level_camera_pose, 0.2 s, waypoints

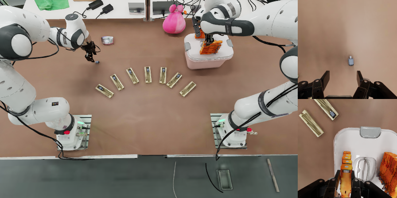R 380 786 718, 23 97 2, -10 0 100, 24. L -404 956 724, 1 100 -1, 10 1 100, 62. Camera 1052, 0 93 38, 100 0 0
R595697430523597502490500600024 L399739431501600499510501600062

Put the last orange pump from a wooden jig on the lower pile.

R595696430523597502490500600000 L397752437500600500498500600062
